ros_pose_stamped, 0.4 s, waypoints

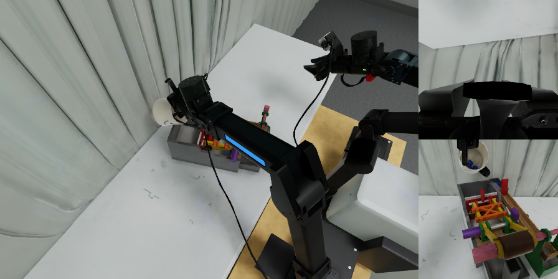R 281 -317 276, 83 -16 -53, 21 98 3, 44. L 585 71 275, 84 -23 -49, 50 -1 87, 6. Camera 192 420 874, 30 -42 -86, -83 -56 -1
right_pose: {position: {x: 0.2813, y: -0.3167, z: 0.2755}, orientation: {x: 0.098, y: 0.869, z: -0.040, w: 0.484}}
right_gripper: {position: 0.0435}
left_pose: {position: {x: 0.5846, y: 0.0712, z: 0.2749}, orientation: {x: 0.652, y: 0.565, z: 0.282, w: 0.420}}
left_gripper: {position: 0.0064}

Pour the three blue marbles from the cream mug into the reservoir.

right_pose: {position: {x: 0.2812, y: -0.3168, z: 0.2755}, orientation: {x: 0.099, y: 0.869, z: -0.040, w: 0.483}}
right_gripper: {position: 0.0434}
left_pose: {position: {x: 0.5839, y: 0.0702, z: 0.2660}, orientation: {x: 0.638, y: 0.504, z: 0.386, w: 0.436}}
left_gripper: {position: 0.0000}
